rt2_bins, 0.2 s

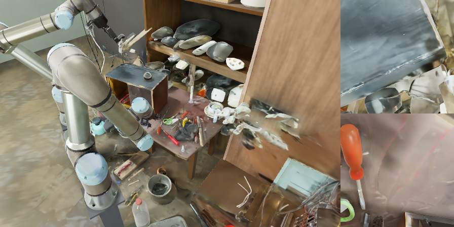R 412 -17 81, 40 45 -80, -75 67 0, 32. L 377 370 437, 49 1 -87, -3 100 -1, 88. Camera 3 -892 947, 40 64 -65, 86 -52 1

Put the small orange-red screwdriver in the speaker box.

0 132 103 125 131 124 126 162 128 128 128 128 128 128 0
